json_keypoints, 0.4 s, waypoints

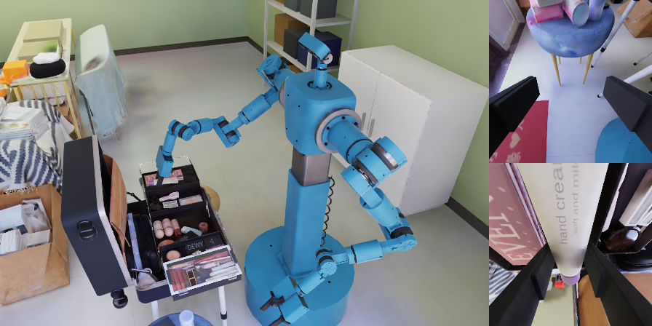R 618 -326 178, 35 1 -94, -3 100 0, 33. L 331 409 14, 74 -1 -67, -2 -100 0, 72. Base. Camera 668 1195 1284, -25 -79 -56, -95 30 0
{"right": {"points": [576.0, -327.7, 290.5, 618.4, -352.9, 177.9, 616.9, -299.7, 178.0]}, "left": {"points": [242.6, 410.5, 94.9, 330.5, 363.0, 14.1, 332.1, 455.0, 14.2]}, "base": [0.0, 0.0, 0.000]}

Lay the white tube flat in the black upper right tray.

{"right": {"points": [576.1, -331.6, 270.2, 618.2, -350.1, 157.6, 617.1, -310.3, 157.7]}, "left": {"points": [242.8, 410.4, 95.0, 330.5, 362.9, 14.0, 332.2, 454.9, 14.1]}}
